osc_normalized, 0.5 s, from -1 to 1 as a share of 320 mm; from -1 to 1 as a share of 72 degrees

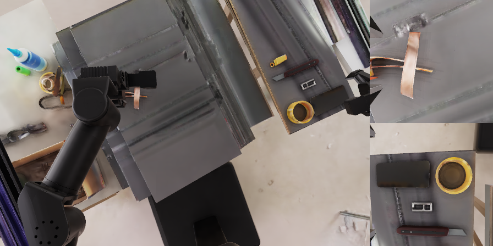R 323 -627 254, 11 1 -99, 99 6 11, 107. L 584 98 277, 0 -1 -100, -97 26 0, 63. Camera 399 -27 1133, 2 -4 -100, -34 -94 3

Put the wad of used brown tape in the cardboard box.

[0.000, 0.000, 0.000, 0.000, 0.000, 0.000, -1.00, -0.006, -0.009, -0.083, 0.000, 0.000, 0.000, -0.20]
